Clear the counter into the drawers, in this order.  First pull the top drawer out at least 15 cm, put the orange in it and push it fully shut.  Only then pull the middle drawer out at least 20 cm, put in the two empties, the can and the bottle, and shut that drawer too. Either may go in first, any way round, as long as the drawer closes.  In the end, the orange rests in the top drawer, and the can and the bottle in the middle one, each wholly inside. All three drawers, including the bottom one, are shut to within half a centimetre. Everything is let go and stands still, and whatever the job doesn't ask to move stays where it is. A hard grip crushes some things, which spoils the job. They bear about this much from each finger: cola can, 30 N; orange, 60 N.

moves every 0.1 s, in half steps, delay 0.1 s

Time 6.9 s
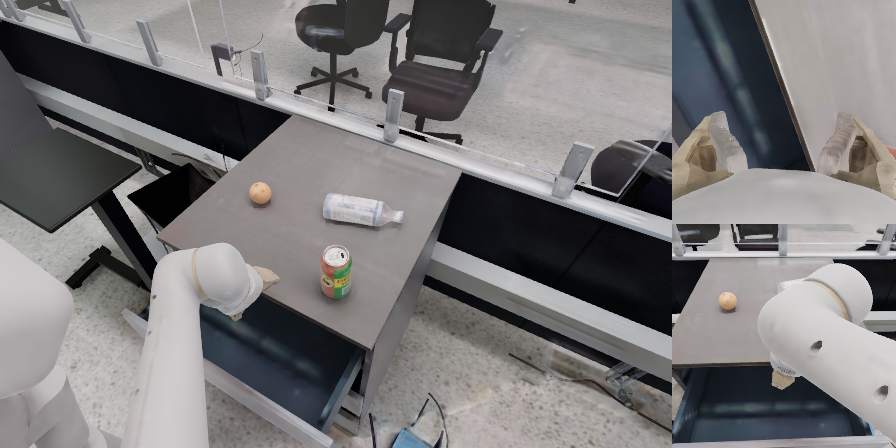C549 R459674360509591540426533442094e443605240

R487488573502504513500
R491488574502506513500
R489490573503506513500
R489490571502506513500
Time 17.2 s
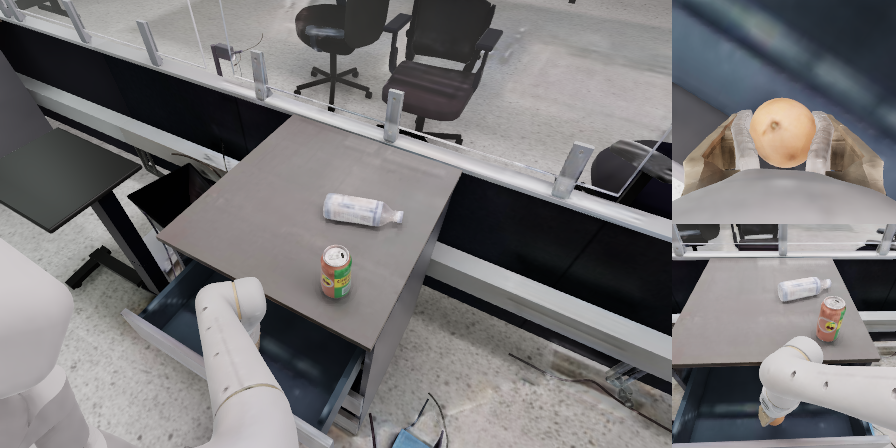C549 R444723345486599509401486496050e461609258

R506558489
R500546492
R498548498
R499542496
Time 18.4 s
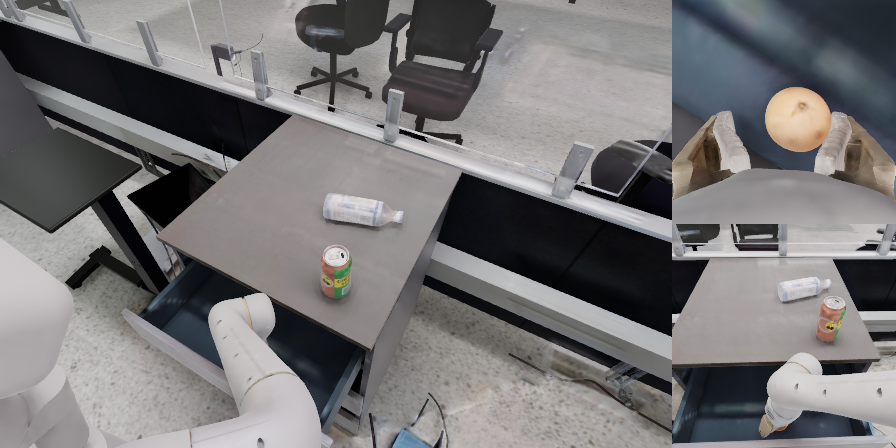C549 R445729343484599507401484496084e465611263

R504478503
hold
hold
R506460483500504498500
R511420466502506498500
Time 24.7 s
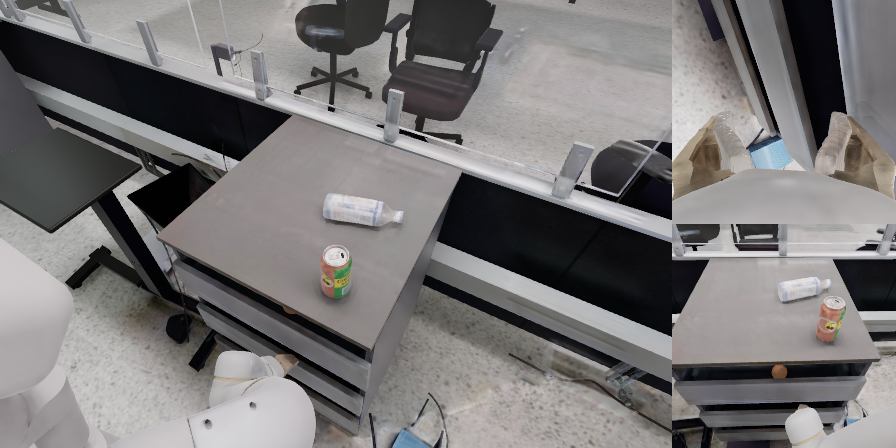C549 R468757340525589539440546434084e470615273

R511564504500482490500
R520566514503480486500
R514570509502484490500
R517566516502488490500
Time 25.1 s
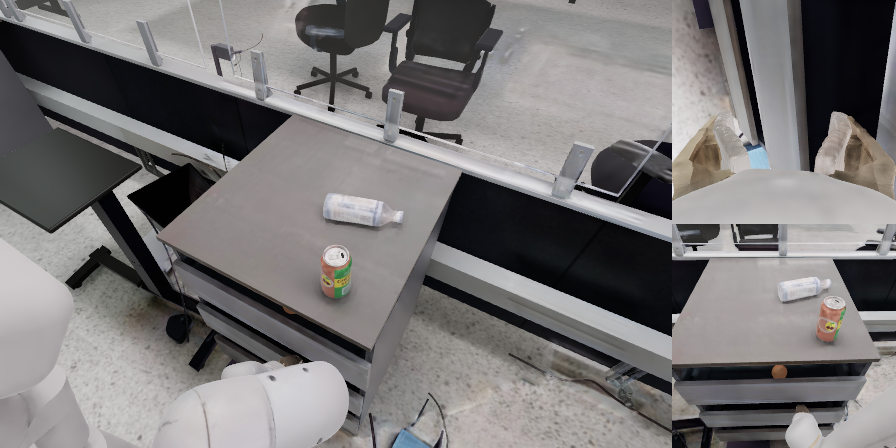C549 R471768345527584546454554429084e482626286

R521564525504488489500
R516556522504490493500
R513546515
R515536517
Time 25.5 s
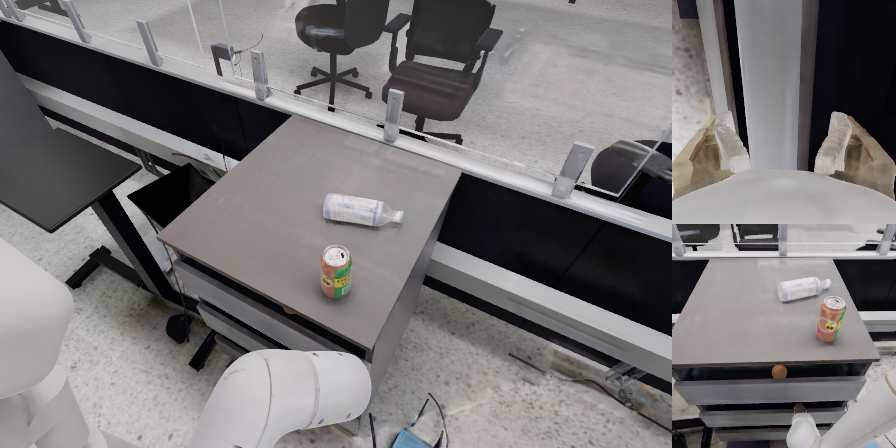C549 R474777350528582550460557428084e489636295

R514530519498500498493
R515528517498500498493
R511522515498500500481
R510518510498500500485
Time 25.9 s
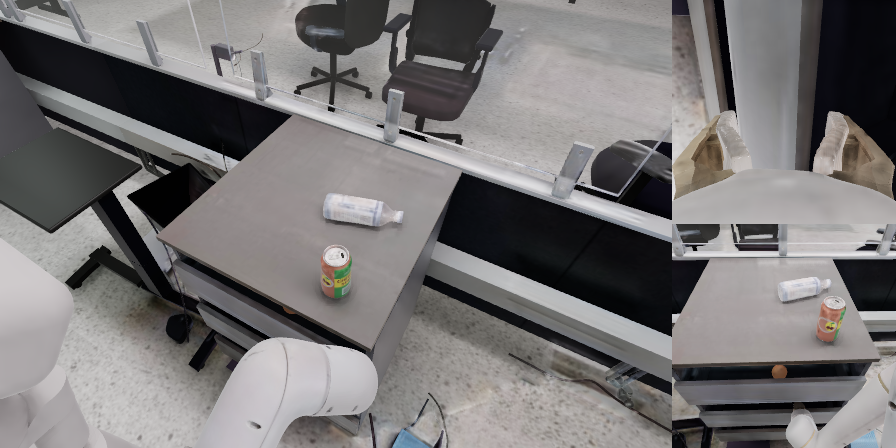C549 R477782355529582550461557428068e493641300

R507508506500500500460
R504500499500502500460
R496496479495502503461
R486498460489502504474
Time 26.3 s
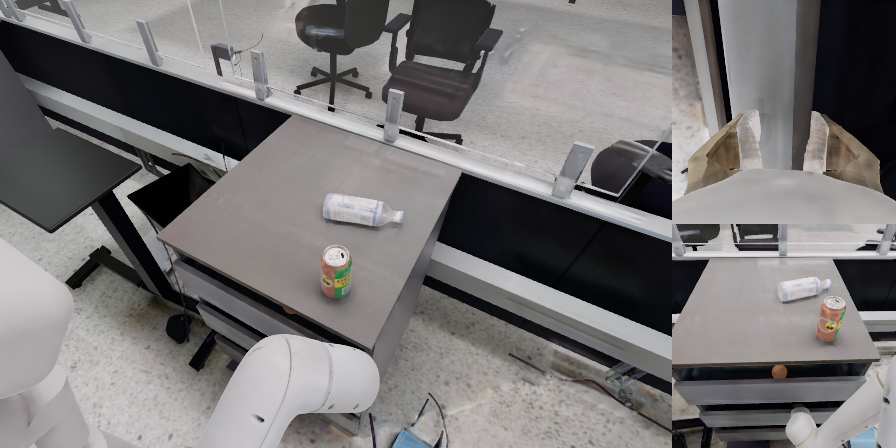C549 R477783355528583549460556428038e493642301

R475496444489500504475
R472496437489500504476
R469498430489500506477
R467498430491500504479
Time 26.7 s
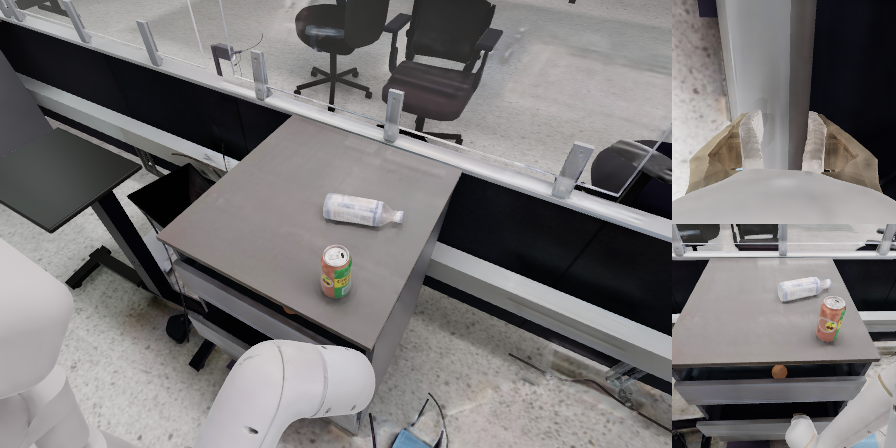C549 R471782344524587542458549423033e491639298

R469498430491500504480
R469498430491500504481
R467498430491500504482
R469498430491500504490
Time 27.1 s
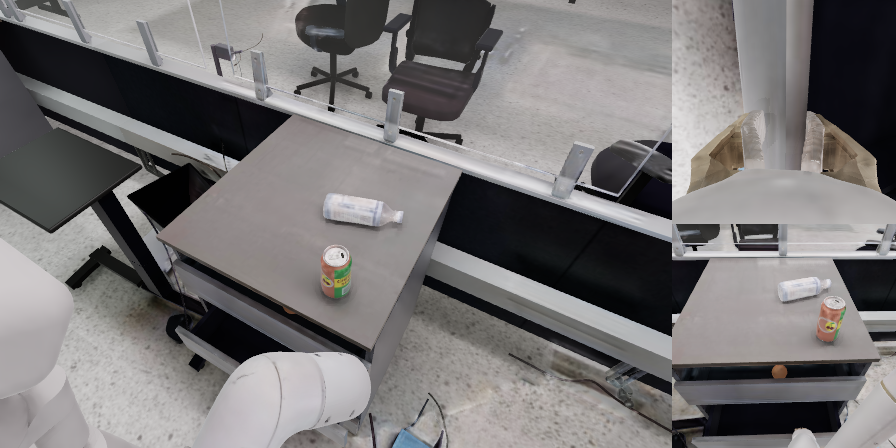C549 R463782331521591537456542421030e490637293

R469496430491500504490
R469496430489500504490
R471496433491500504490
R472496435491500502486
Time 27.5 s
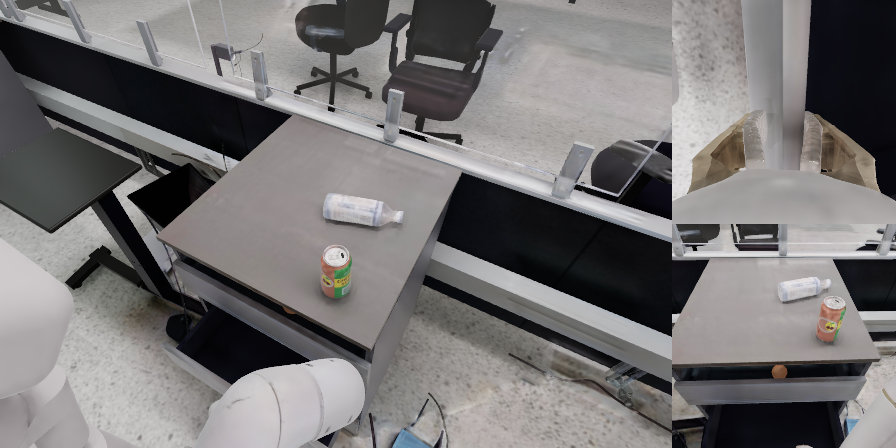C549 R456782318517594530455535418026e489636288

R471496433491500502487
R475498442493500503488
R484498458
R490498467
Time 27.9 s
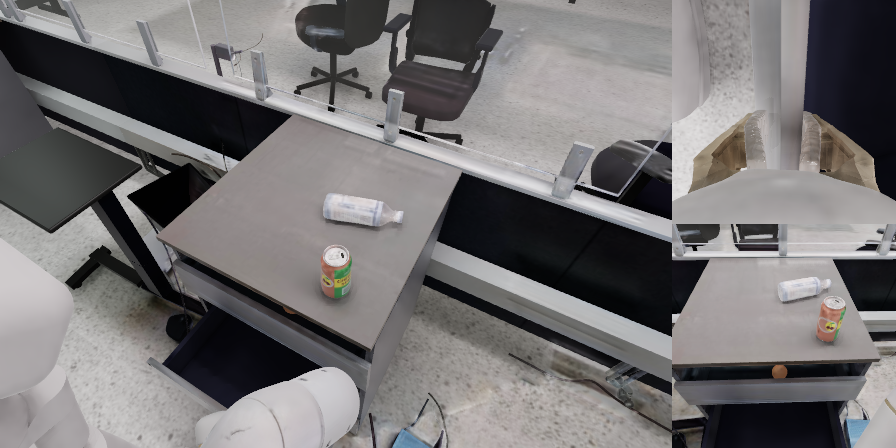C549 R449782307514596526455529416024e488636283

R498496481500502498540
R504492493500502498540
R507450495500502498540
R507408495500500498540
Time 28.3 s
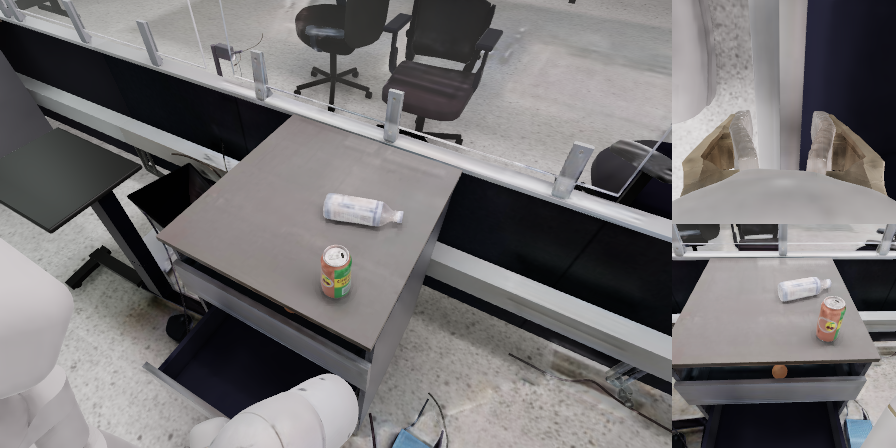C549 R447779304512596524454527415066e484632277

R520428502504502493528
R522468504504504491513
R509496498
R505498497
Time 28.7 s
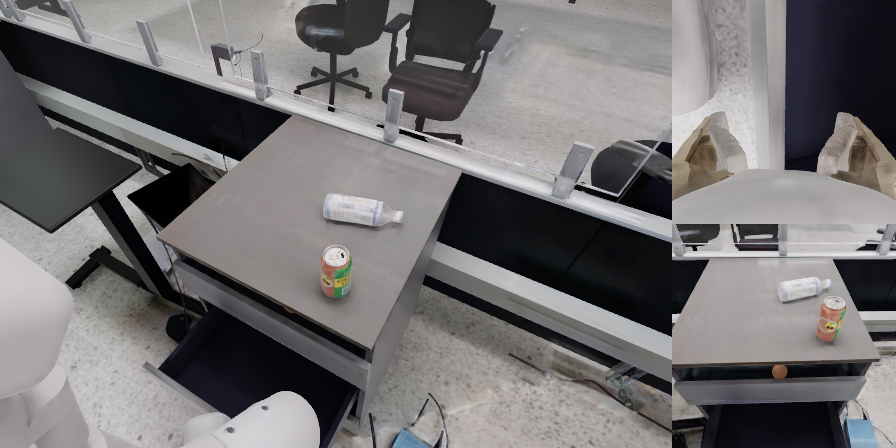C549 R449770305515596526454529416093e471620266

R505500497
R505500497
R505500497
hold
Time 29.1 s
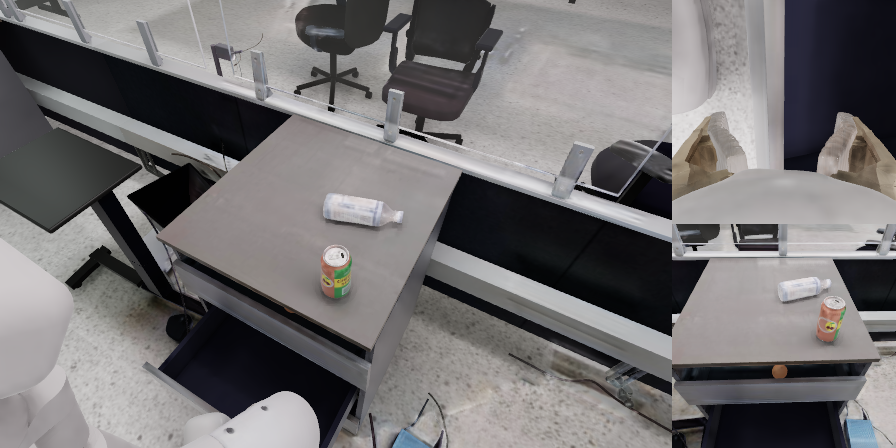C549 R449770305516595526454530416094e468617263

hold
R515462515501516496500
R528424534503532495500
R540400553508536489500
R545398550508536489500
R541398549510536492500
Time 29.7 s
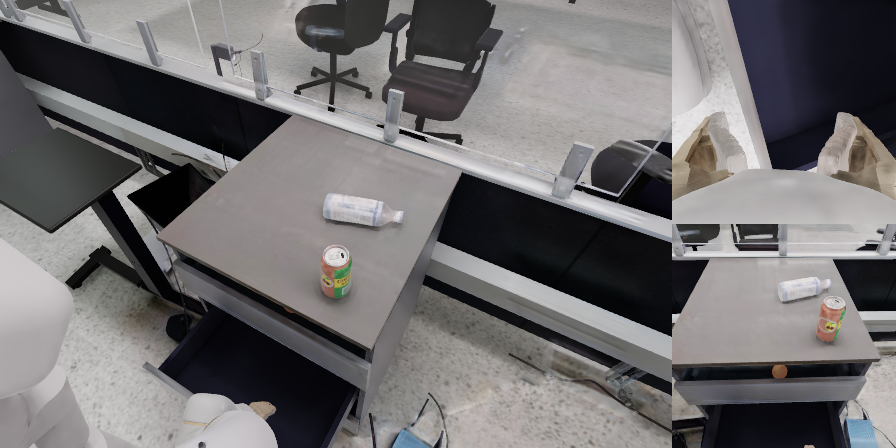C549 R455754311525594521437533430094e453609252

R539398547512536492500
R539398541511534494500
R537398536511532496500
R538396534510532500500
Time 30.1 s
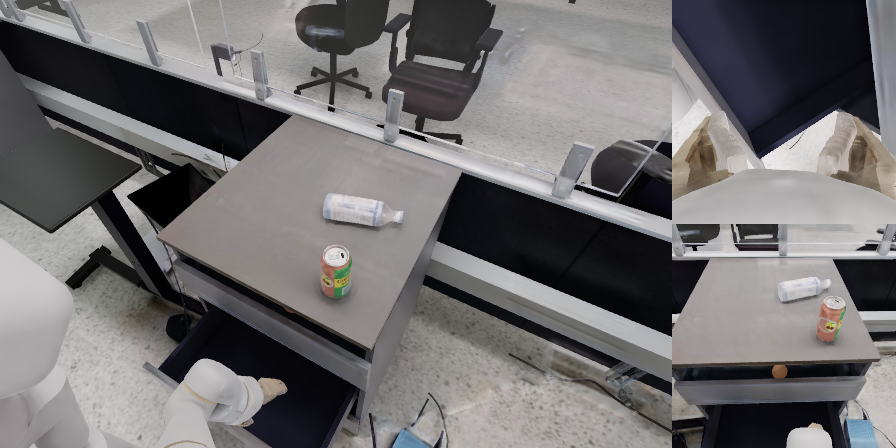C549 R462734319533592520423539449094e439605241

R536396534510532502500
R536396532512530502500
R533396529511526504500
R533398527511526506500
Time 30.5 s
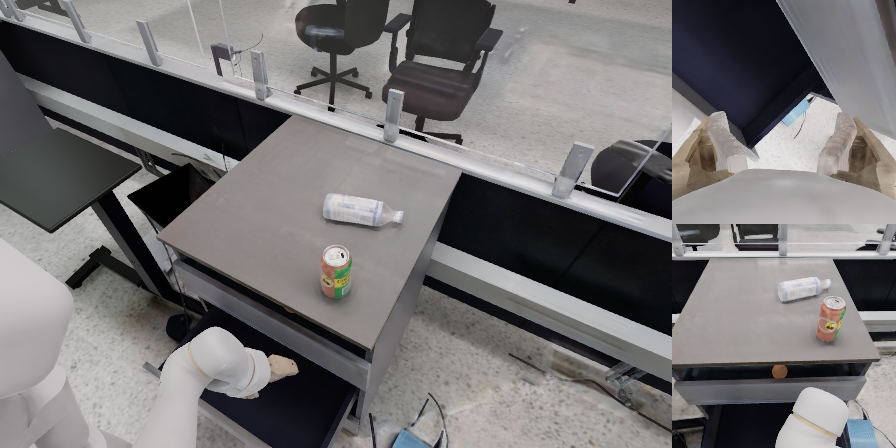C549 R470710326535592519413539471094e432604233

R533398529511524508500
R535398530512522511505
R537398530514520511505
R538402532514518513505
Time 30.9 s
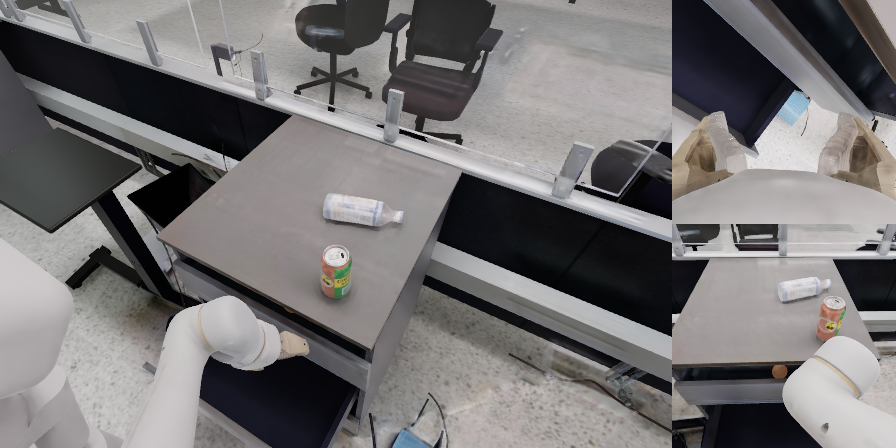C549 R476692331532593521407535486098e431604231

R539406537513518515500
R542412543513516517500
R542416552512512519500
R546422556512510521505
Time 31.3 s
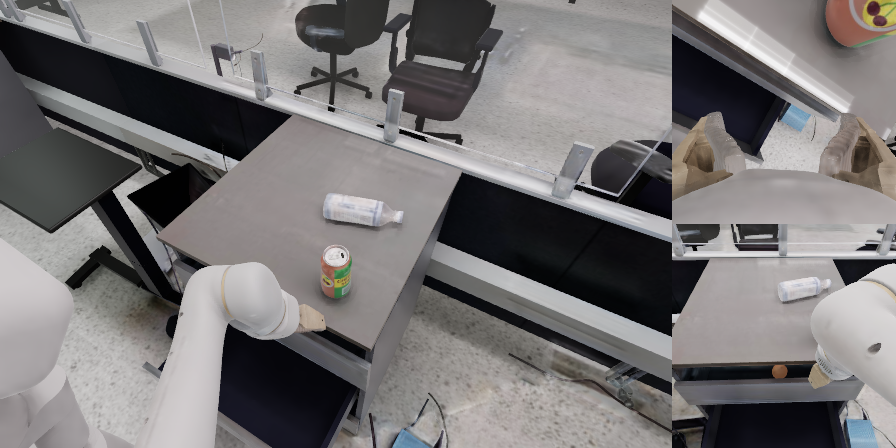C549 R484673339524594526403525500100e438605233

R547424559512508523505
R549428561512508523506
R548428565512508523500
R549432569512506521500
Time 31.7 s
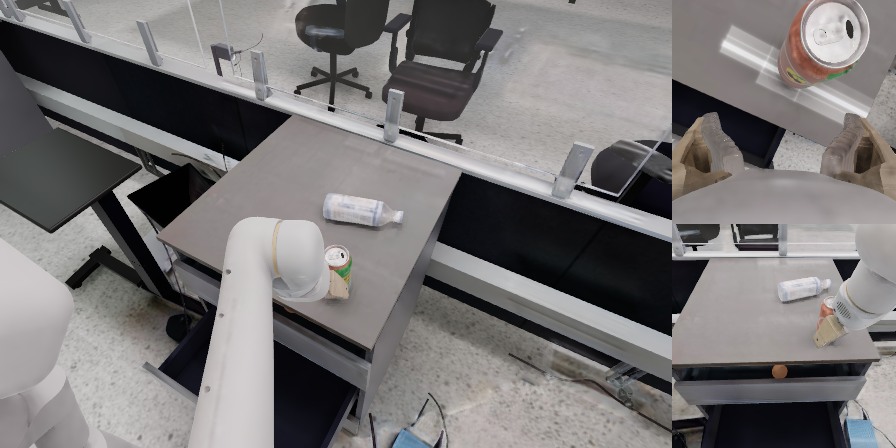C549 R494656350511594532401509508107e452607241

R551436572510506518500
R529466547506504511500
R506496522
R499502504
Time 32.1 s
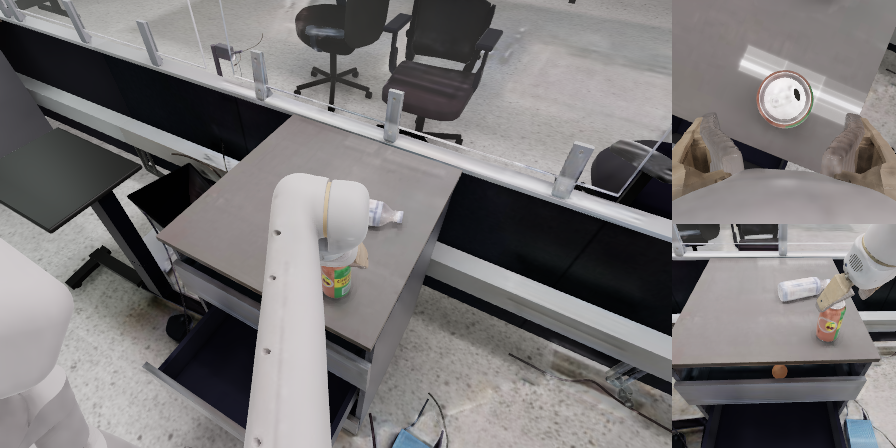C549 R500648358505593537401501511107e462610250

hold
hold
R502524513
R504548521
R502556521
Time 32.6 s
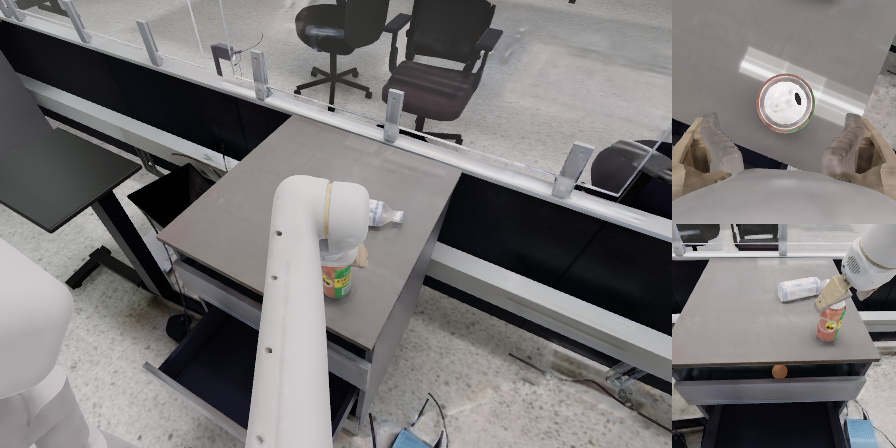C549 R501652360505593537401500512107e463610250

R503550517
R503542515
R502540513
R500530508498500500493
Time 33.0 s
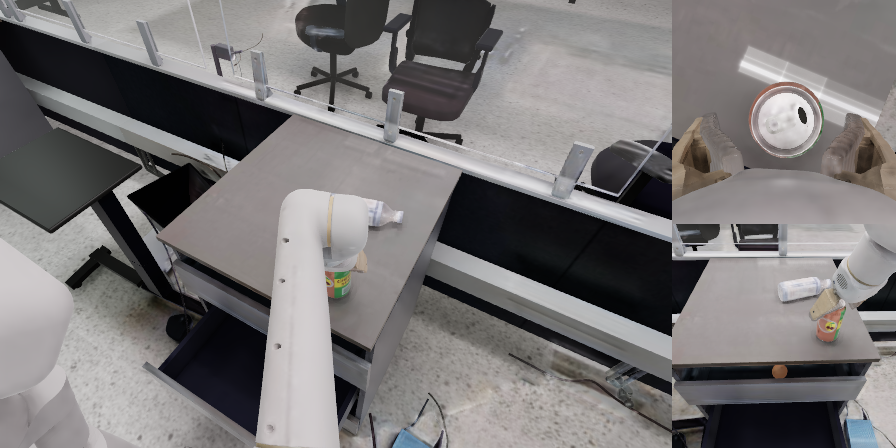C549 R501661364505593537401500511107e465611252

R501522506498500500493
R501510506500498500460
R499504504500498502460
R498500502500500500472
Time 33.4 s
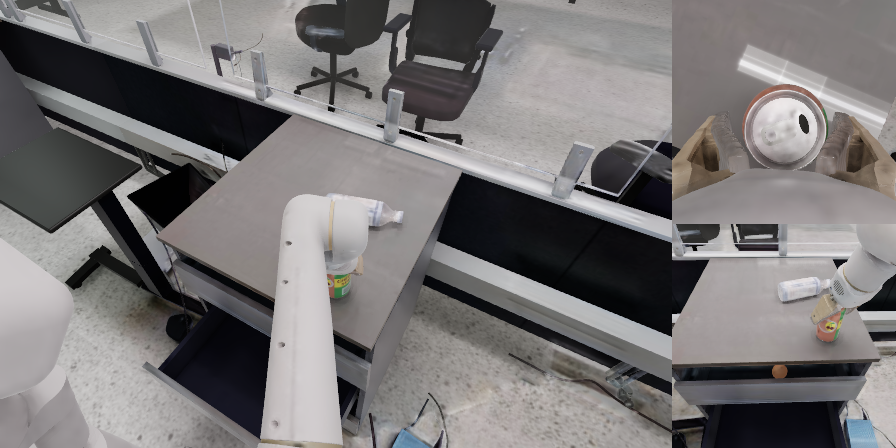C549 R501663364504593536401500511070e466611252

R498500502500500500490
R498476500500500500491
R498452500500498500492
R500438500502500498492
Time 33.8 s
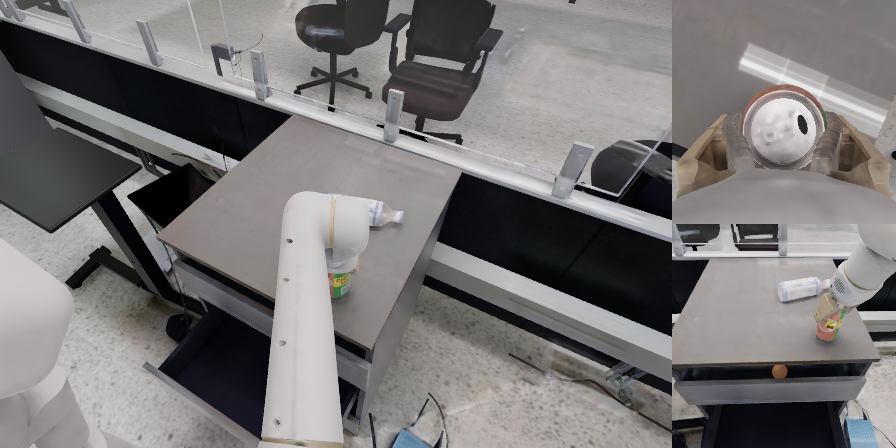C549 R501659364504593536401500511068e466611253

R498438500
R498462502
R497486504
hold
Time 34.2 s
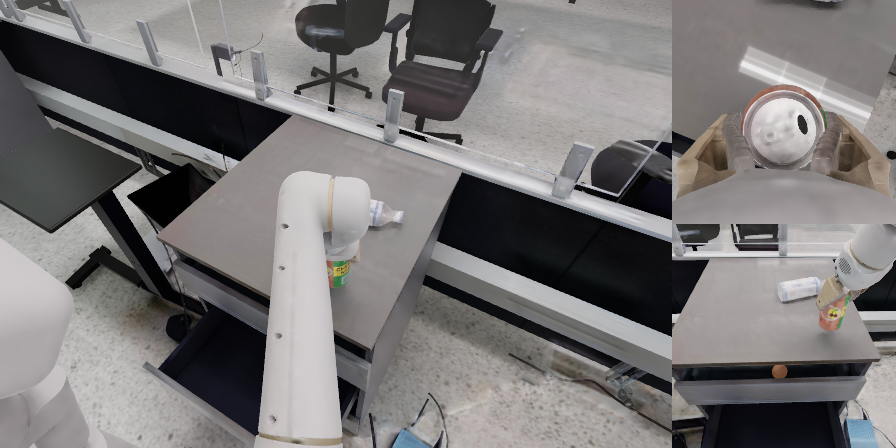C549 R501652364505593536401500511068e465610253

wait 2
R475498481496498499490
R453498462494496499490
R444494454492496498490
R447498452492496498490
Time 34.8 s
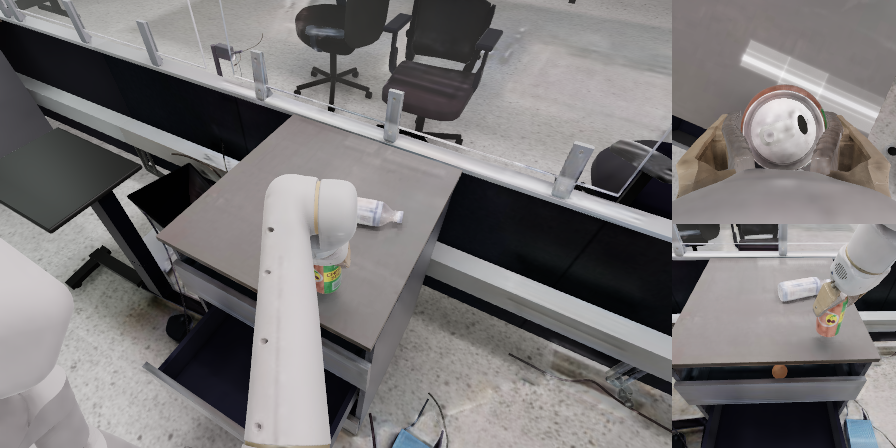C549 R494652358504594533400501509068e461609250

R442504455492496498490
R444504454492496498490
R446510456490496498490
R445520458491494496490
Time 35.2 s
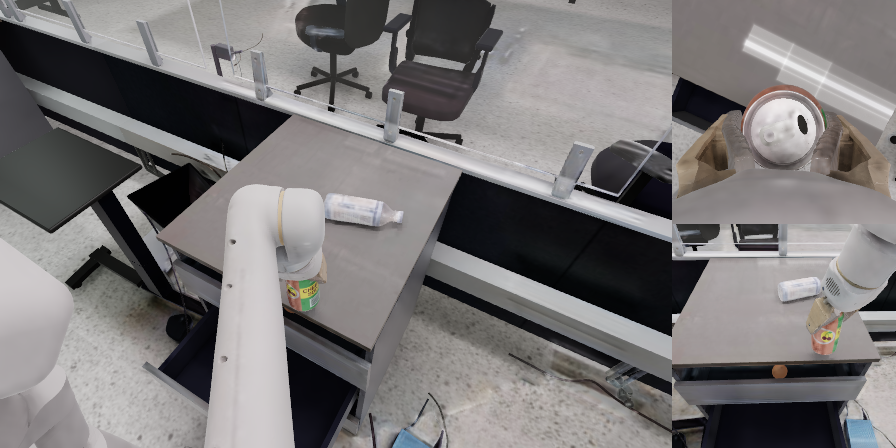C549 R481655349503597526400502505068e452606243

R445524460490494498490
R450532467492494498490
R452544474493494496490
R456548477493494496490
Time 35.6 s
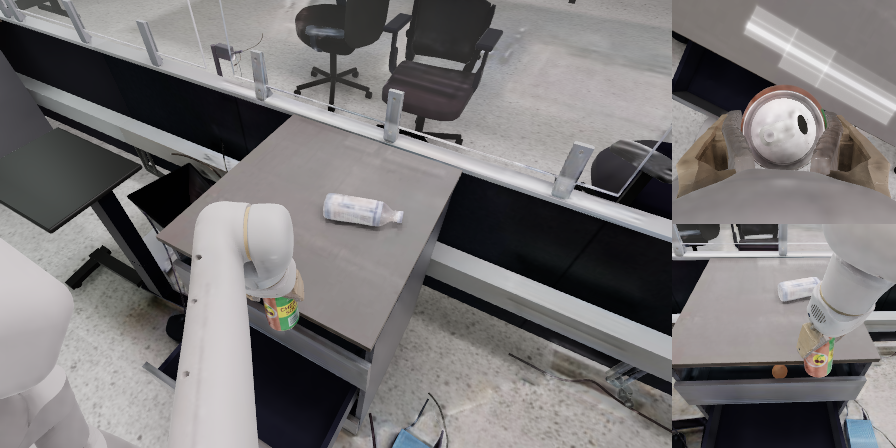C549 R472661344504598521400504501068e447605239

R462552486495494497490
R467560493496494497490
R466562495495494497490
R470562498497492495490
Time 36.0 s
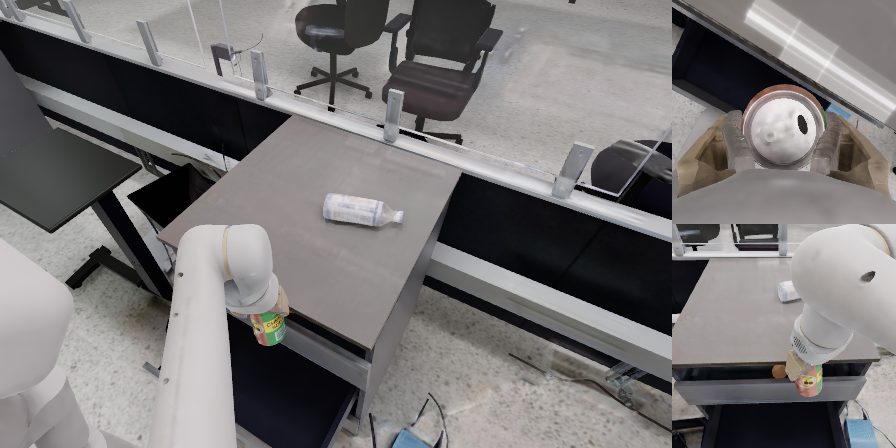C549 R464673342504598518400505497068e444605238

R473564503499490496490
R475564503498492498490
R476566505498492498490
R476570509498490498490
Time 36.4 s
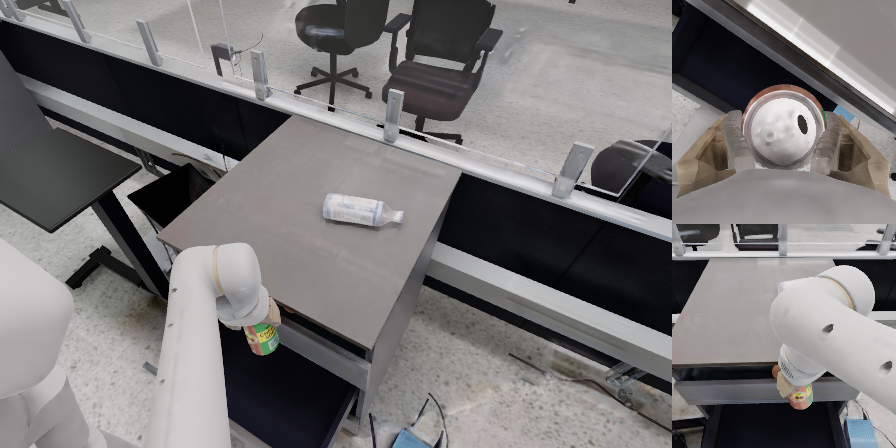C549 R459686343506598518401508491068e444605239

R476568509498490498490
R476568509500488498490
R476570509500488498490
R476570507500490500490
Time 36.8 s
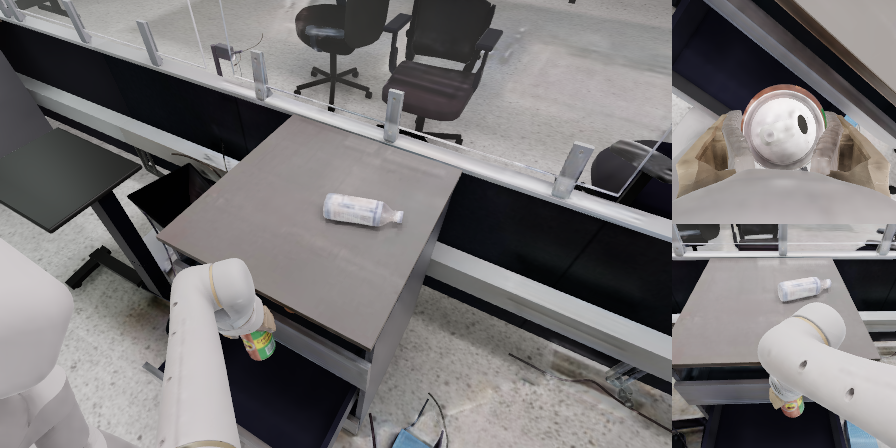C549 R454701345506598519402510483068e448605243

R476570509502488500490
R478572510502486500490
R478570508500488500490
R476572507500488502490
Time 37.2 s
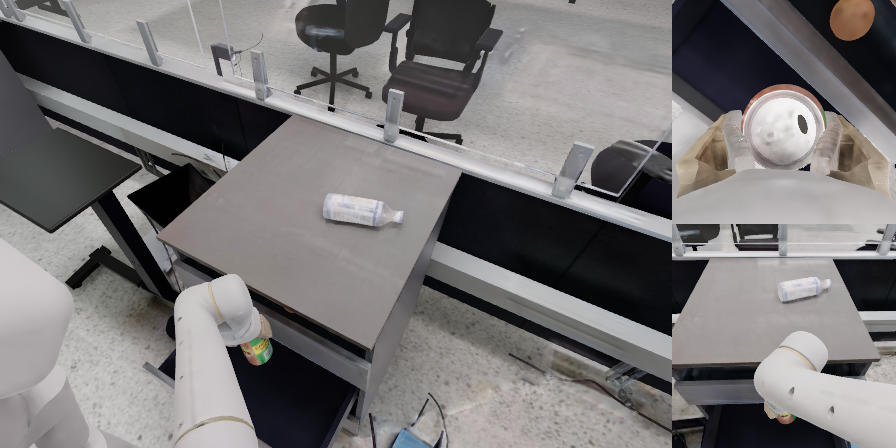C549 R451713347505598521403510477068e452607248

R476572509502486502490
R476572507502486502490
R476572507504484503490
R474572507503484505490
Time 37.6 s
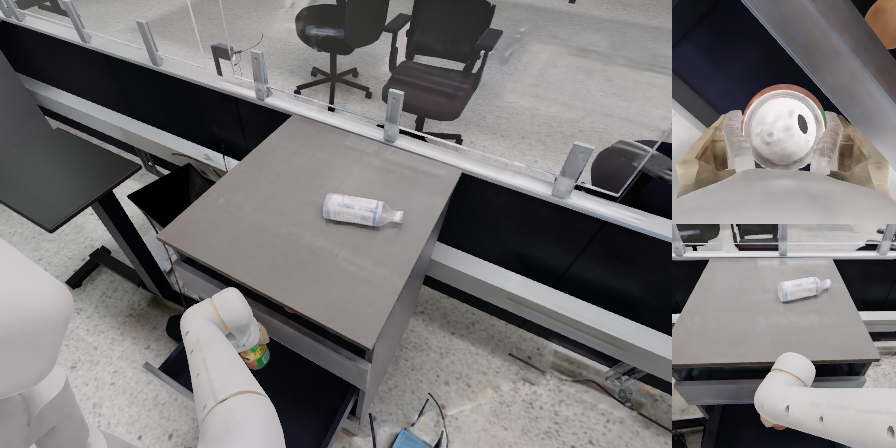C549 R446729349501597525406510467068e460609258

R476572505501484504490
R474572505501484504490
R475574503503484507490e536518563
R477572501503484507490e536520565
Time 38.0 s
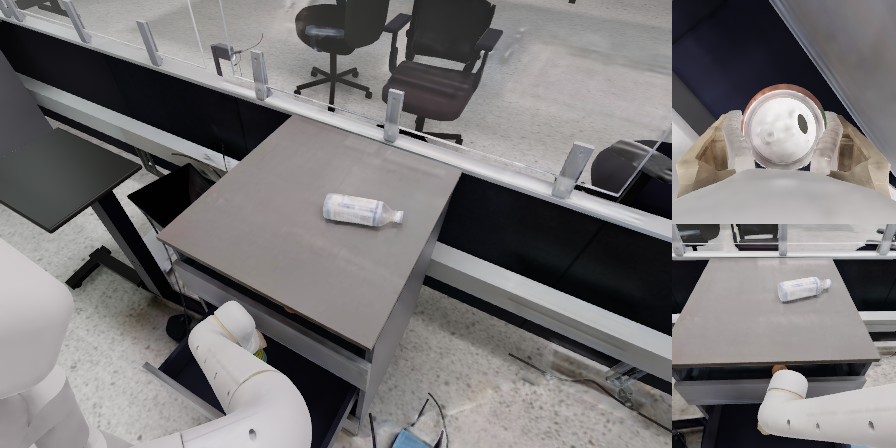C549 R443741351496596527409508459068e467613267

R479572502501482504490
R477574503501482506490
R478574499500482508490
R480576498500484510490
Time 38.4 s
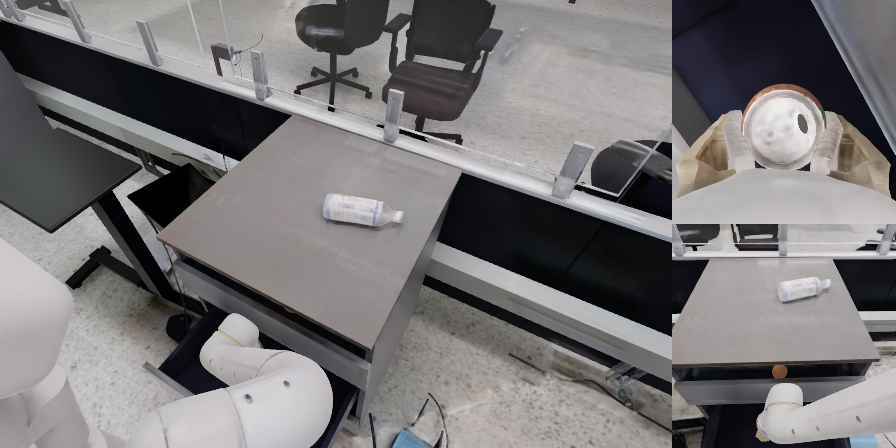C549 R439755352489595529415506448068e475619279

R482578496500484510490
R482576496500484508490
R485578495500486508490
R489578496500490508490
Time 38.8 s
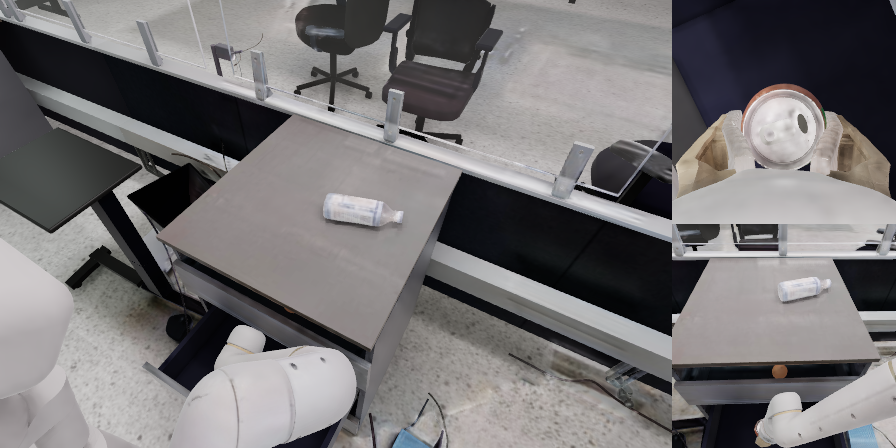C549 R436771353480594529422503437068e485631291

R493564494498494508490
R495556493
R498554498e543568517
R499544496e535556509
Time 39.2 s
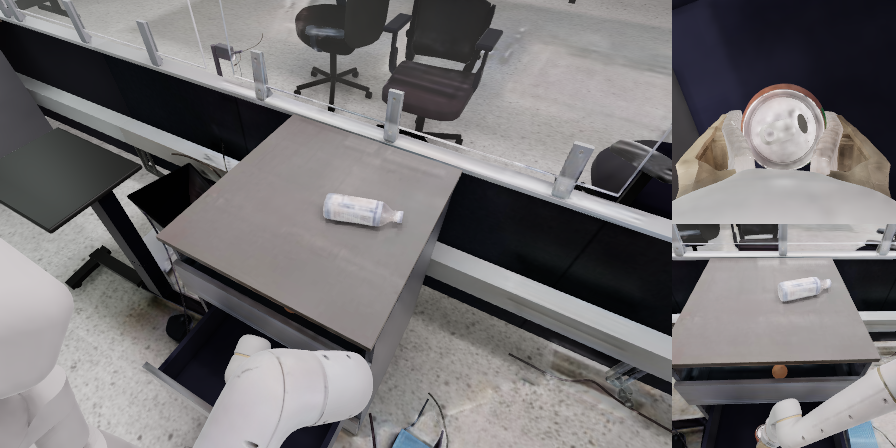C549 R436781352478593528423502436068e492640296

R495528495
R496512499500500502526
R498504500502500500527
R500500500502500500518
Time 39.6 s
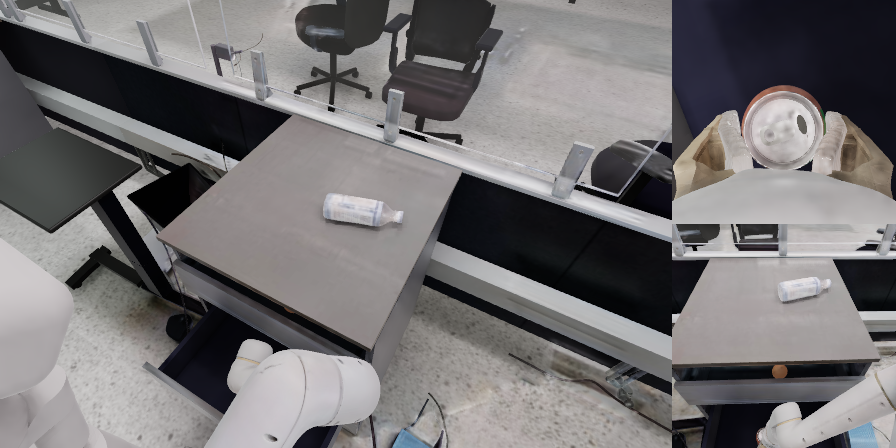C549 R436784352477593528423501436090e495646297

hold
R504458491
R512416482
R517432495
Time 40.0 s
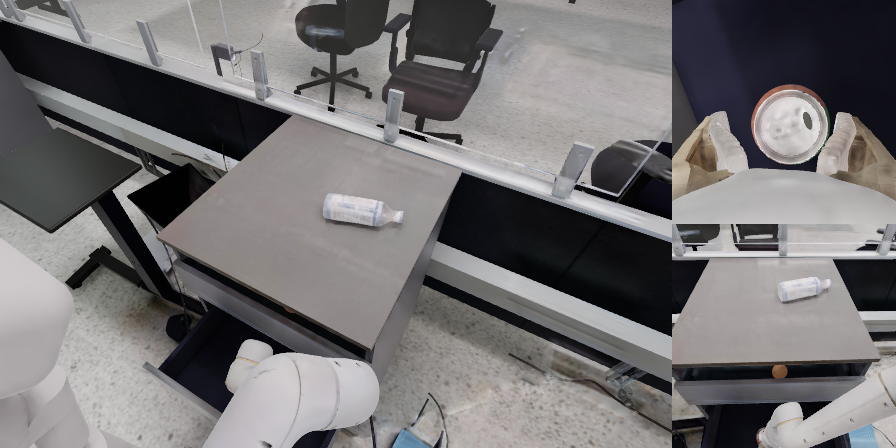C549 R436777349475593527423498436092e493641294

R513472507
hold
hold
hold
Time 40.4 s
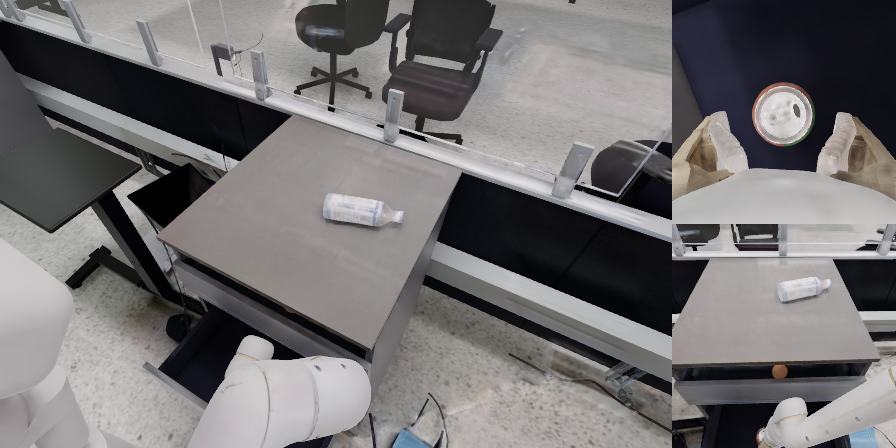C549 R437773349478593528423501436092e484629287

hold
R505458495500496488500
R512414490502490478500
R515386497510488473500
R516384499512488474500
R519386498512490474500
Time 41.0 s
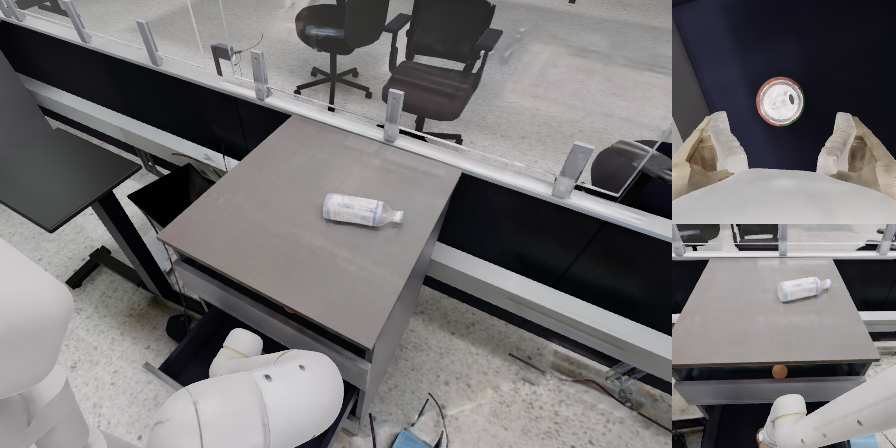C549 R440755347489595529429513431092e472617277

R517386497512492474500
R517386495512494474500
R517386495513496474500
R519386498513496476500
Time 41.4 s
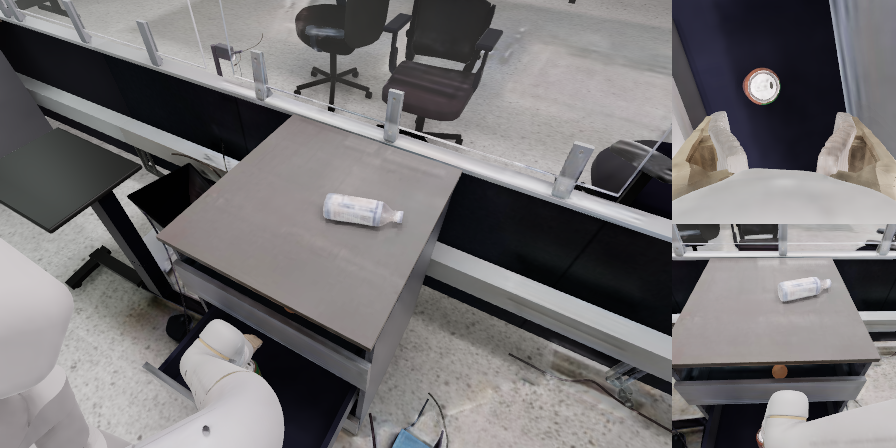C549 R443734345504594535436529429092e453606256

R519386496511496478500
R519386496512498480500
R520388494512498482500
R524388495511496484500
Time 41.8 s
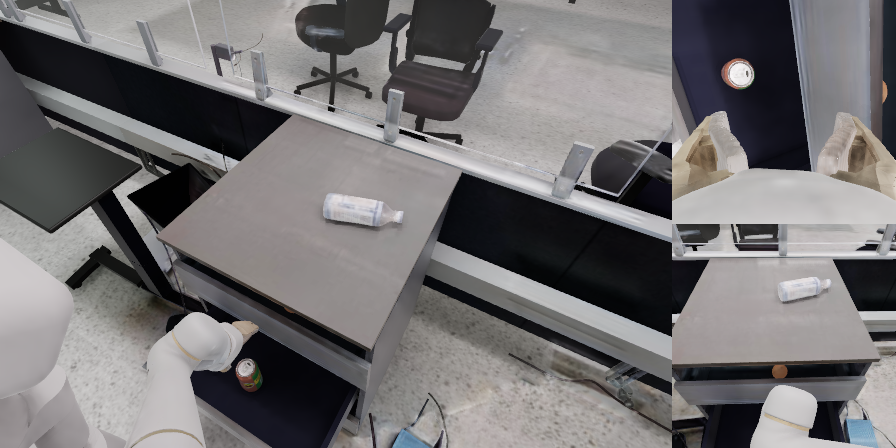C549 R446712344515590541445542428092e437604236

R525388497511494486500
R532392504511494488500
R536394512508492491500
R545406528505488497500
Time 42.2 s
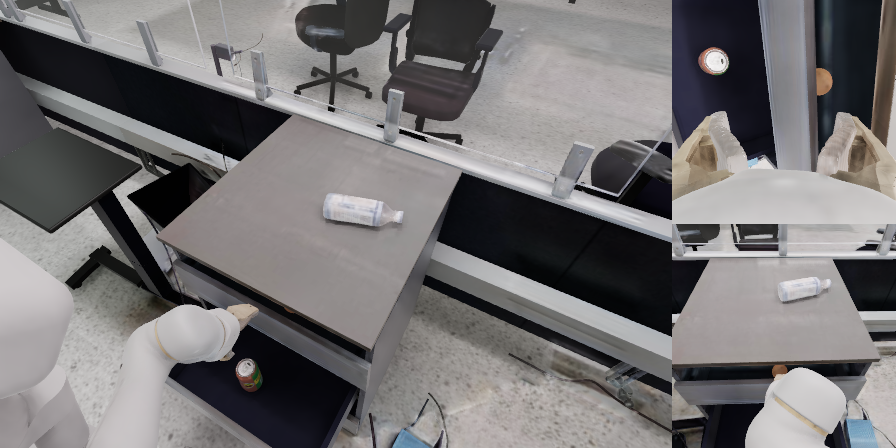C549 R453688345520585548454551427092e429605226

R550418545502486500500e537496520
R549444549497488504500
R548464547495492505500
R544472544495492503500
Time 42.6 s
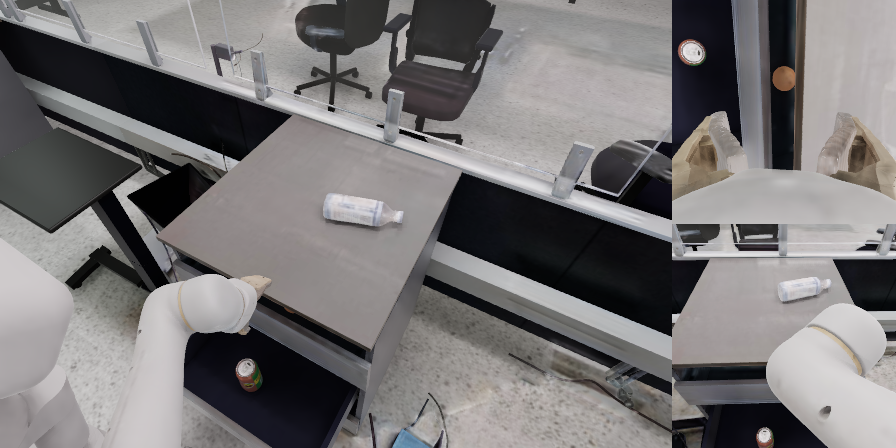C549 R463676354515586549460550423092e437604230

R543474550495490503500
R545478550495490503500
R542482552493492503500
R544484552493492503505
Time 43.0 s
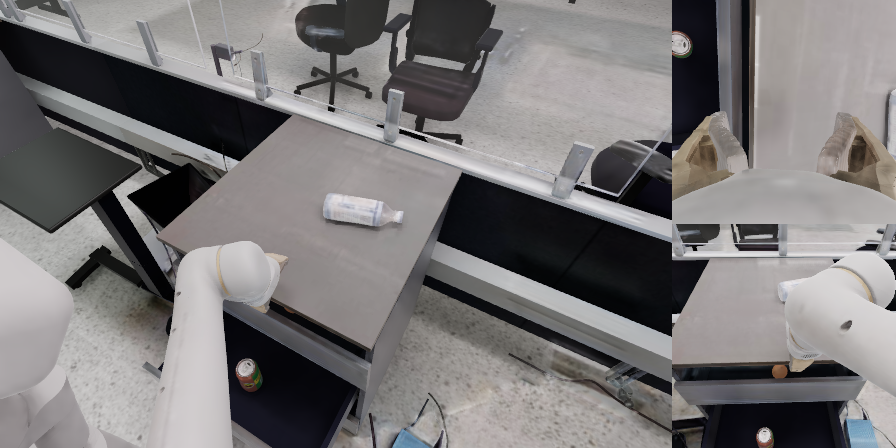C549 R472670364511588546465547419093e448605240

R543486558493492503505
R546488556494494501500
R543490558494492501500
R546492556492494500500
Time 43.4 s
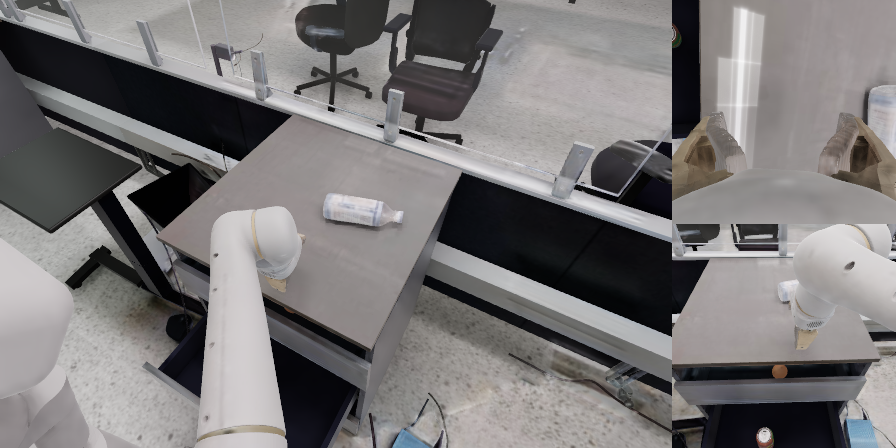C549 R480667373509590544469544416097e457606251

R543496558492494498500
R541496559492494498500
R543496560492496498500
R543498560493496496500
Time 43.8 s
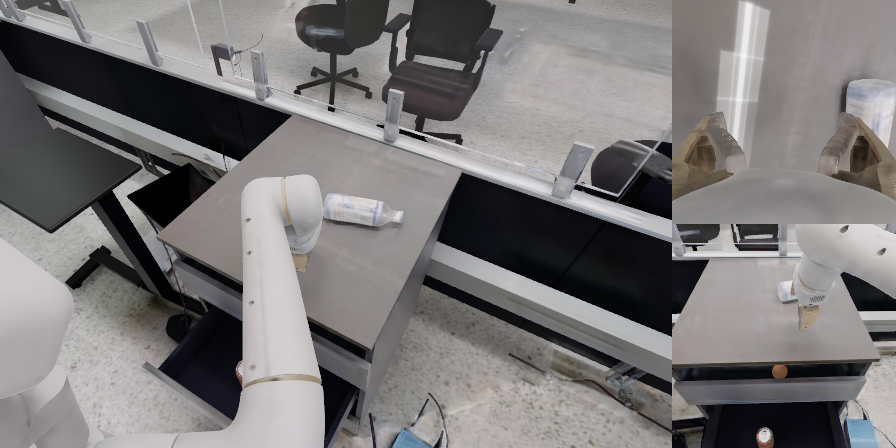C549 R491664385509592539473540412097e465609267

R541500559493494496500
R543500560493496496500
R543500560491498496500
R540500561491496496500
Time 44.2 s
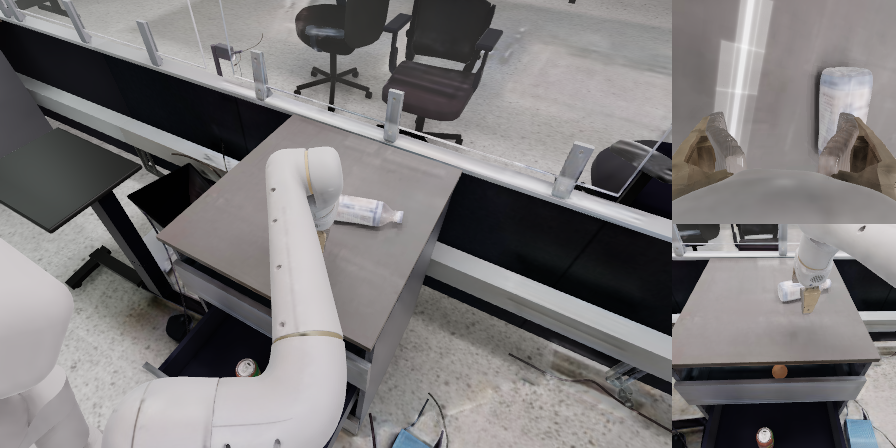C549 R499662395511593534476536410097e470612280

R540502563491496494500
R537504557491498494500
R521506539495498497500
R516508532494500499500
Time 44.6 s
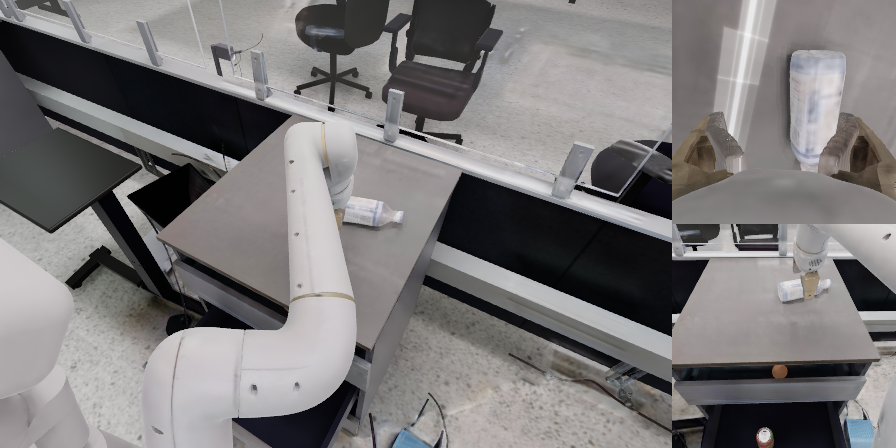C549 R506661405514594530479533408097e473616295

R523504529494500499500
R518506532495500497500
R515506526495500497500e489504543
R512504521e486500536
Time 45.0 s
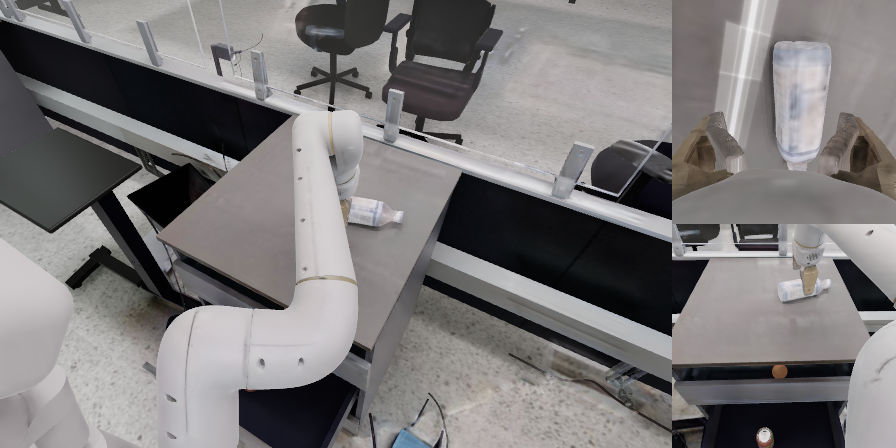C549 R511661410516595526479529407097e473618304

R507502518496500499500
R505504515
R505504513
R506504509498500498500
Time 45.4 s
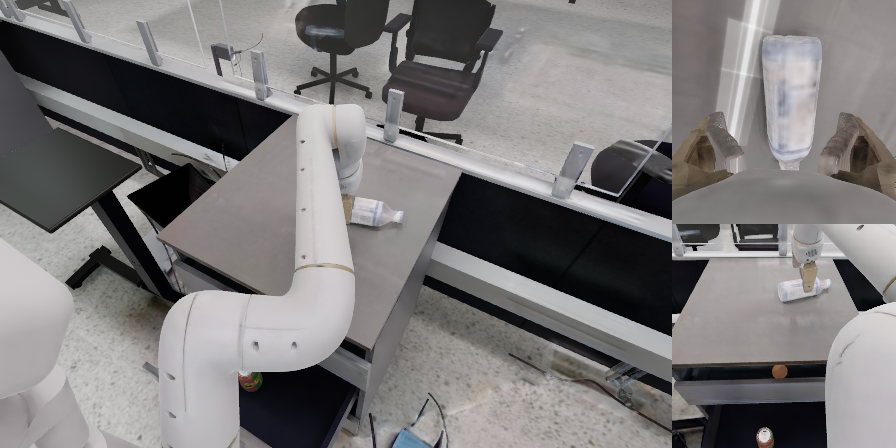C549 R512661412516595525479528406097e471619308

R506504509
R506504509496500499500e487498522
R505504507e484496519
R498504508
